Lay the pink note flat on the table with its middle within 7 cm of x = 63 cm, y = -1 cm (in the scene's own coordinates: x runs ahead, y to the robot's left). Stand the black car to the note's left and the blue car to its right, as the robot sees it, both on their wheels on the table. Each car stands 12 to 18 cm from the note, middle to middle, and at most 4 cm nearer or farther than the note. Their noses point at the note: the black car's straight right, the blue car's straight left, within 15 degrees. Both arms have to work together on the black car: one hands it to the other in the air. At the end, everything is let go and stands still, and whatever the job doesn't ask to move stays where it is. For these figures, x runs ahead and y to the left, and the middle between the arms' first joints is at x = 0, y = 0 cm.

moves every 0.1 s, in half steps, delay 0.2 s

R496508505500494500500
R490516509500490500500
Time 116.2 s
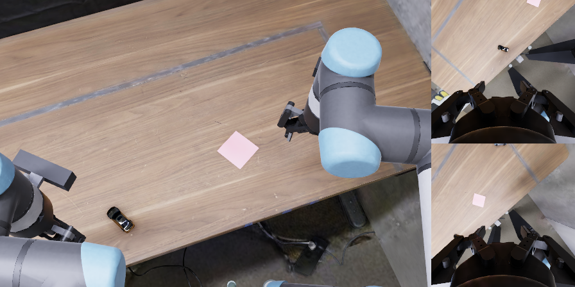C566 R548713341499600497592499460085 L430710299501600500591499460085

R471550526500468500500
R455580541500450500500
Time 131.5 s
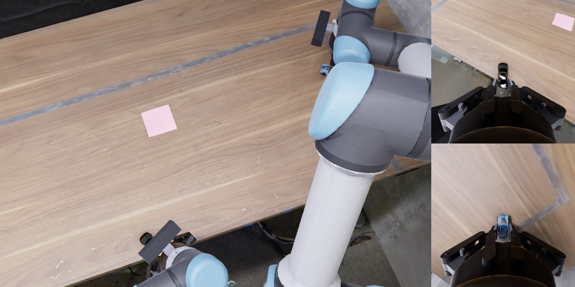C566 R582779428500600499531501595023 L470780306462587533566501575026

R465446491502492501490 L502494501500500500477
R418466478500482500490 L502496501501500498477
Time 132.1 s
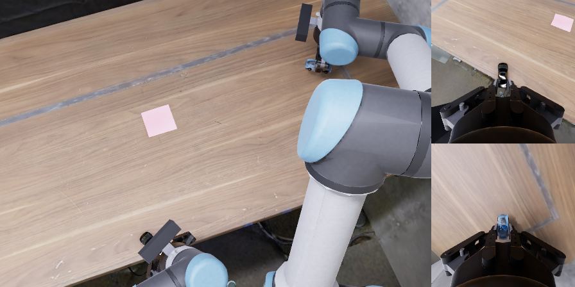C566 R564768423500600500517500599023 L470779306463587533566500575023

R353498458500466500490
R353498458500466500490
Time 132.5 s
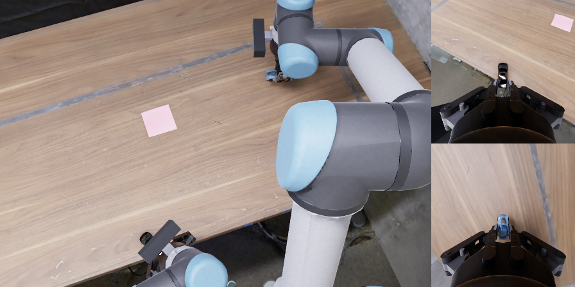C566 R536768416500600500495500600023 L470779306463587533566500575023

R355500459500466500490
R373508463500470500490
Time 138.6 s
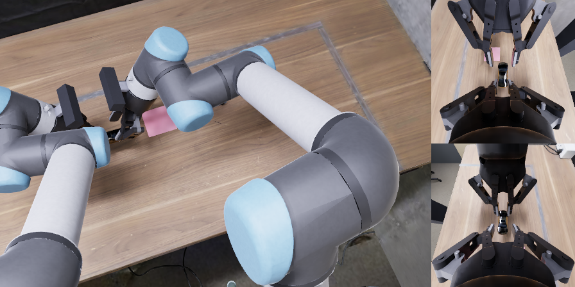C566 R443756372452586484468500595040 L432759368547587517534500406023

R493516495
R497508497
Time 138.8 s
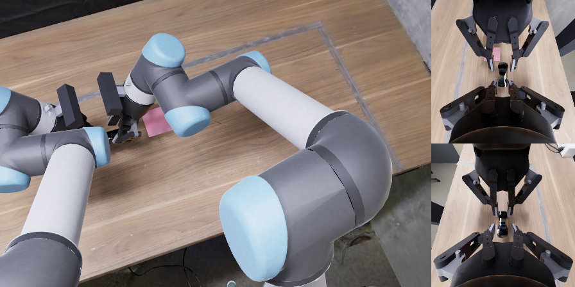C566 R442758372452586484468500595040 L432759368547587517534500406023

R499506497
R499504497
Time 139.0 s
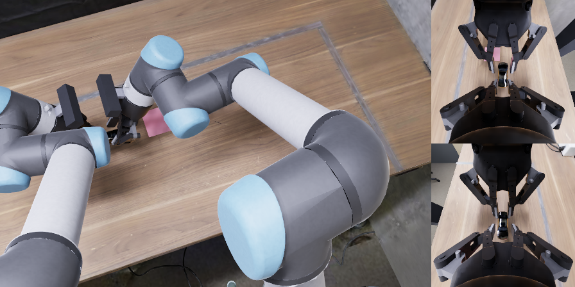C566 R442759372452586484468500595040 L432759368547587517534500406023

R499504497
R498504499
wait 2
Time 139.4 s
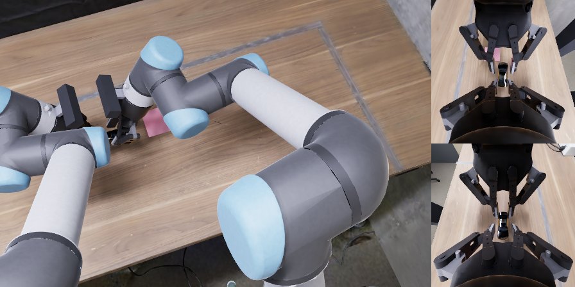C566 R442759371452586484468500595040 L432759368547587517534500406023

hold
hold
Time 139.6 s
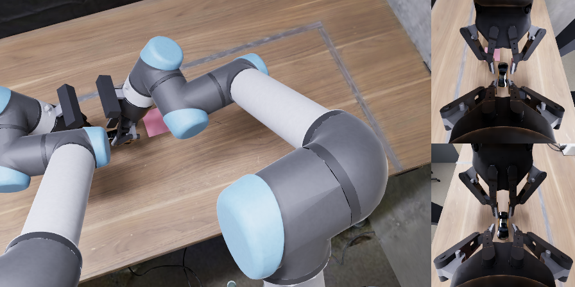C566 R442759371452586484468500595040 L432759368547587517534500406023

R500500500500498500487
R501500498500498500487
R500500500500500500483
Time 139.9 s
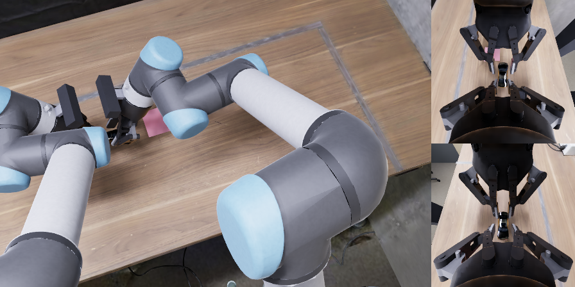C566 R442759371452586484467500595039 L432759368547587517534500406023

R500500500500500500494
R500500500500500500473
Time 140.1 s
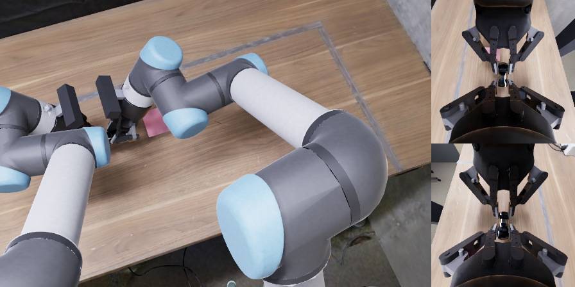C566 R442759371452586483467500594027 L432759368547587517534500406023

R500500500500500500475
R500500500500500500475
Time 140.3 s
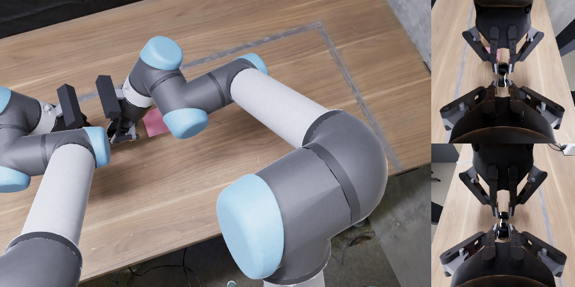C566 R442759371452586483467500594026 L432759368547587517534500406023

R500500500500500500475
hold
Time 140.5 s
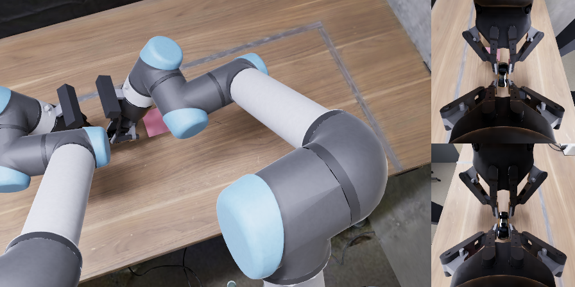C566 R442759371452586483467500594026 L432759368547587517534500406023

hold
L501500498500500500540
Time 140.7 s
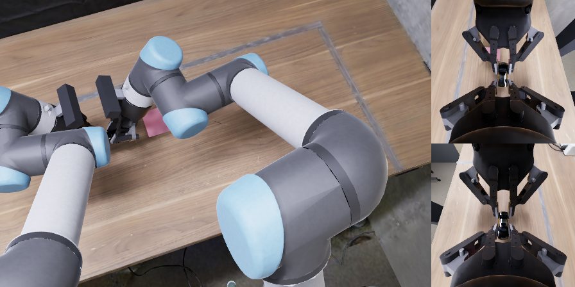C566 R442759371452586483467500594026 L432759368547587517534500406023

L501500498500500500540
L499498497500500500540
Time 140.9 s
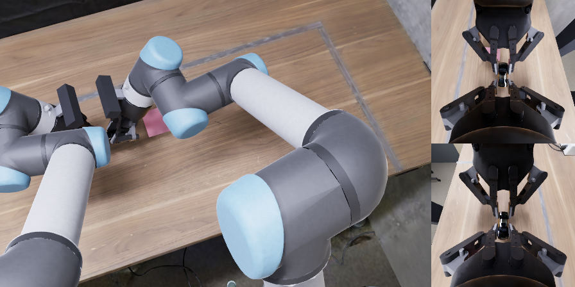C566 R442759371452586483467500594026 L432759368547587517534500406023

L498498499500500500540
L494492498500500500539
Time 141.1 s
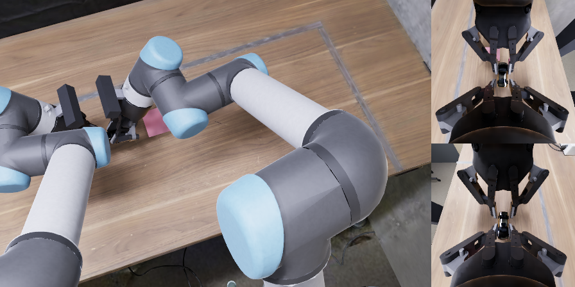C566 R442759371452586483467500594026 L432759368547587517534500406046

L493484497500500500527
R488514510 L478458492500500500514
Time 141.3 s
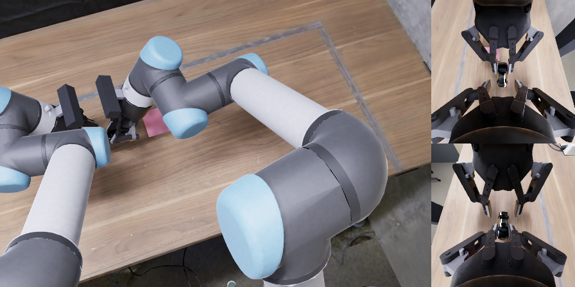C566 R442759371452586483467500594026 L432759368547587517534500406071

R477528521 L464438487
R459556540 L439424464
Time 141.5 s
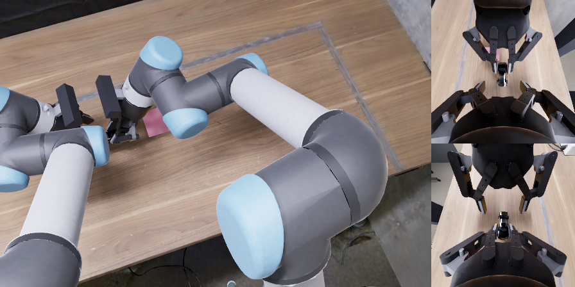C566 R441760372452586483467500594026 L431757368547587516534499406085

R451574550 L426426447
R455580545 L409434419
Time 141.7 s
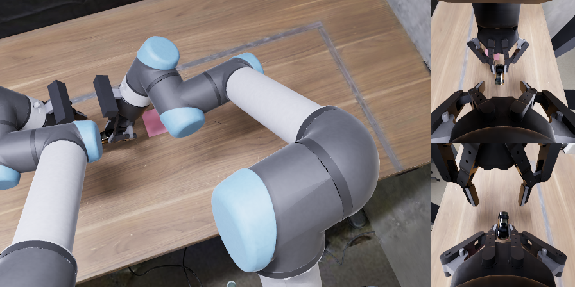C566 R438764375452586483467500594026 L427751365547587516534499406085

R469572531 L401446405
R486550514 L405458405
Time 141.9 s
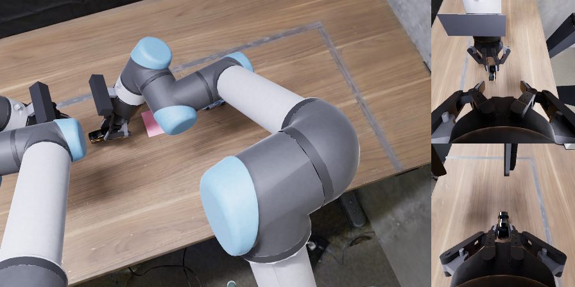C566 R433772379452586483467500594026 L419745359547587516534499406085

R493534506 L417464414
R499516502500498500530 L445476441
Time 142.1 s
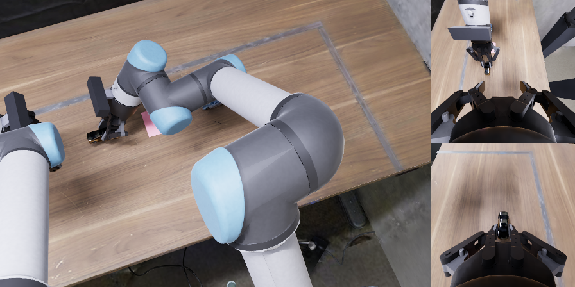C566 R432777381452586483467500594026 L410741350547587516534499406085

R500510500500498500530 L465484461
R500504500500498500530 L486494486
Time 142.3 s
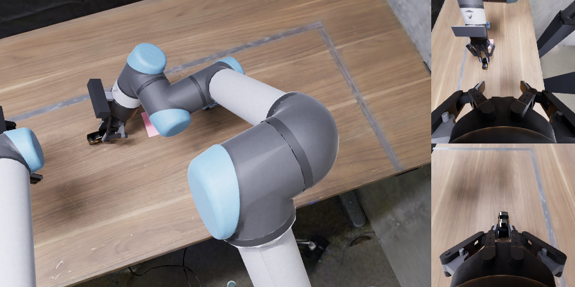C566 R432779381452586483467500594026 L404738343547587516534499406085

R502502501500500500521 L492494493
R502502501501500498510 L497496497
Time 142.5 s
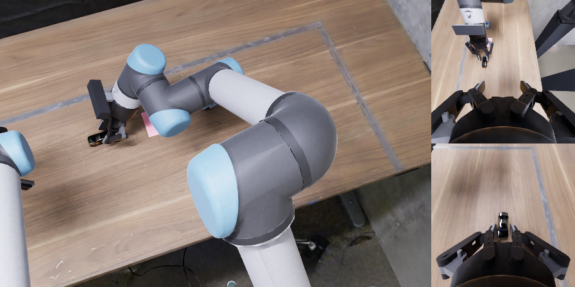C566 R432779381453586483466500594045 L403738342547587516534499406085

L497496497
L497496497
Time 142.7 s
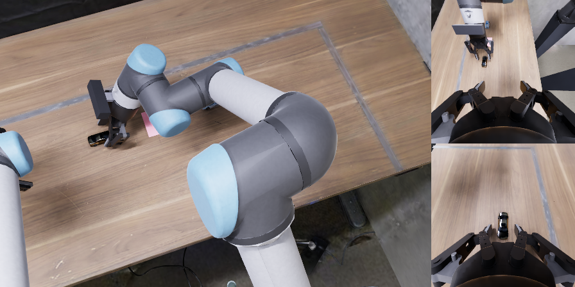C566 R432780381453586483466500594055 L403738342547587516534499406085

L497496497
L497498497
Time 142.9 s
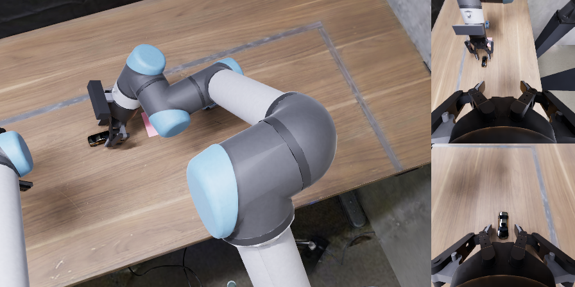C566 R432780381453587483466500594055 L403738342547587516534499406085

hold
hold
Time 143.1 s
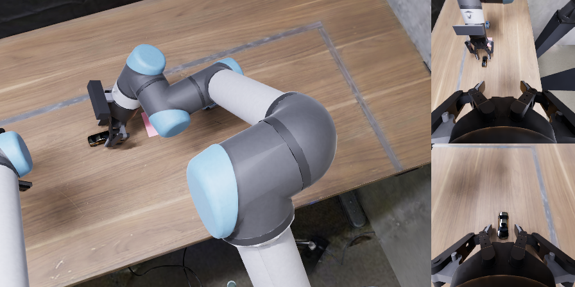C566 R432780381453587483466500594055 L403738342547587517534500406085

hold
hold
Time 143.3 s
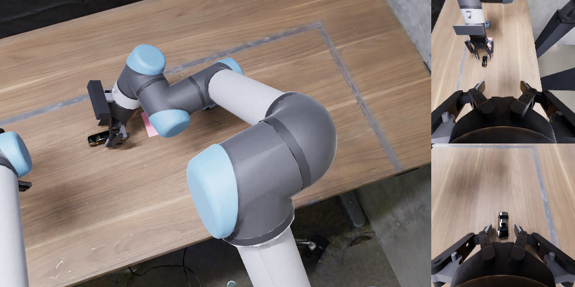C566 R432780381453587483466500594055 L402738341547587517534500406085

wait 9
R501496503500500500530
R503492503499500502530
R515470506499500502529
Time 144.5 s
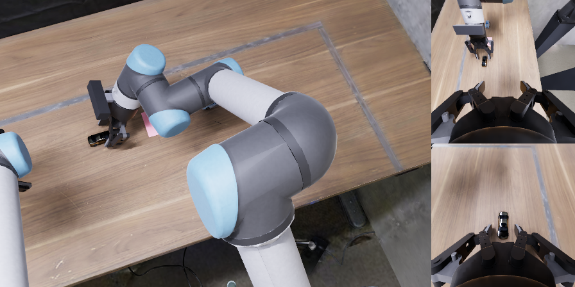C566 R432780381453587483466500594056 L402738341547587517534500406085

R526448510500500500517
R543414505500500500505
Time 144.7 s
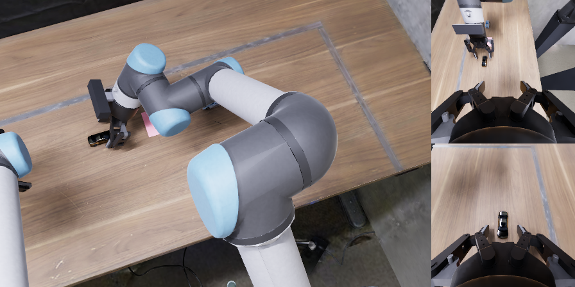C566 R433778382453586483466501594080 L402738341547587517534500406085

R550396497
R552384485
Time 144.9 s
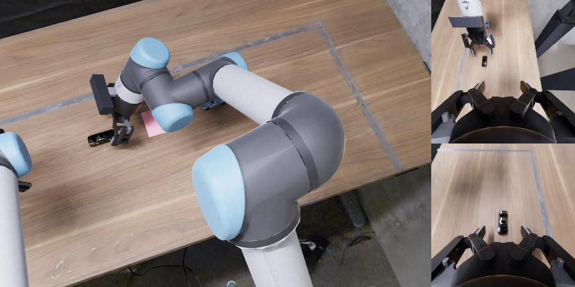C566 R436772382453587483466501594085 L402738341547587517534500406085

R549388478
R536418477
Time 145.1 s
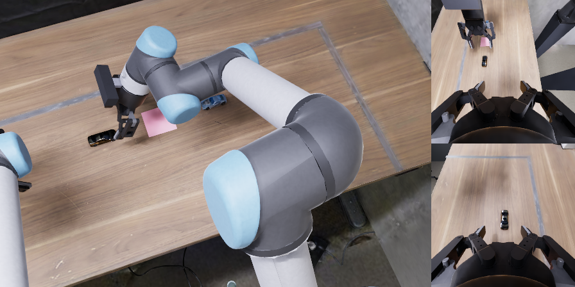C566 R441761382453586483466501594085 L402738341547587517534500406085

R523444483
R510478491
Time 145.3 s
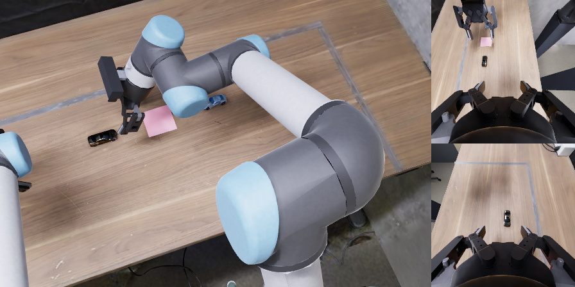C566 R445752379453586483466500594085 L402738341547587517534500406085

R504490495
hold
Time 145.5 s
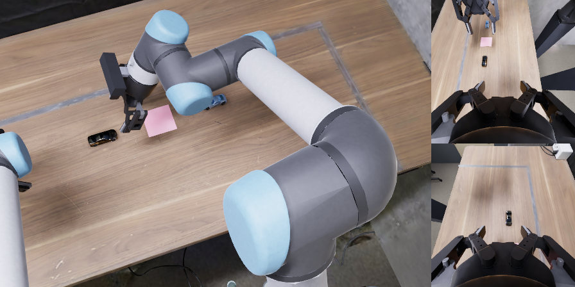C566 R446749379453586483466500594085 L402738341547587517534500406085

hold
hold
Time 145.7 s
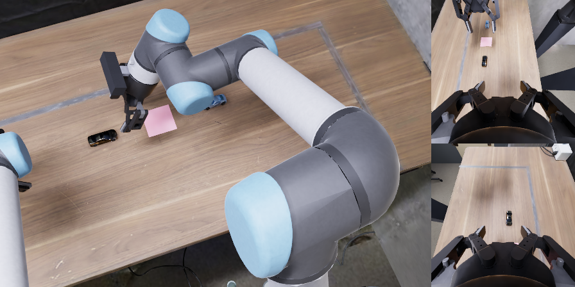C566 R446749378453586483466500594085 L402738341547587517534500406085

hold
hold
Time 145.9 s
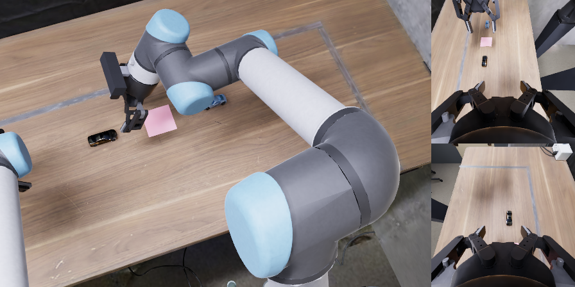C566 R446749378453586483466501594085 L402738341547587517534500406085

hold
hold
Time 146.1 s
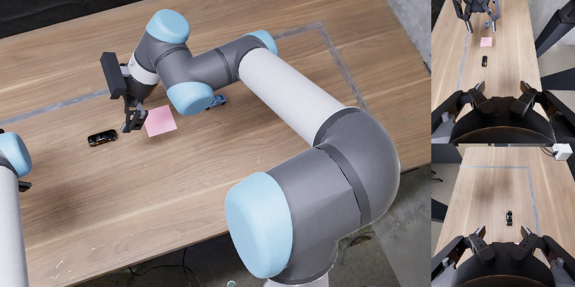C566 R446749378453586483466501594085 L402738341547587517534500406085

hold
hold
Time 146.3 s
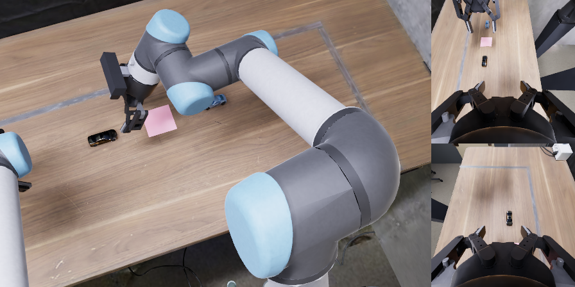C566 R446749378453586483466501594085 L402738341547587517534500406085

hold
hold
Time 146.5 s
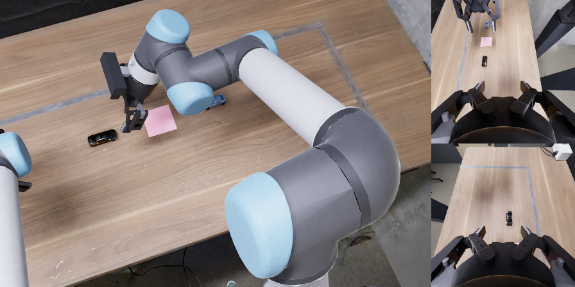C566 R446749378453586483466501594085 L402738341547587517534500406085

hold
hold
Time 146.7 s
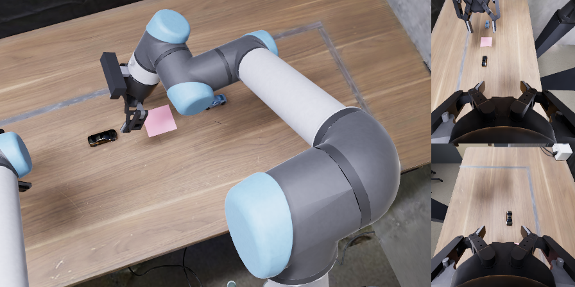C566 R446749378453586483466501594085 L402738341547587517534500406085

done
